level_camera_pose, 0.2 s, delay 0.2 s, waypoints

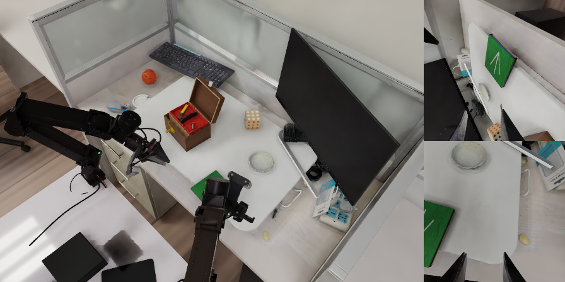R 81 931 469, 45 72 53, 81 -7 -59, 36. L -157 929 624, 79 55 -28, -48 83 28, 35. Camera 1063, 0 79 61, 100 0 0
R520733367545572553581493441036 L461732406579555472452583528035

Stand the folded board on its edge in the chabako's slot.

R521733368542571556579501439036 L476759402583541462463591518036
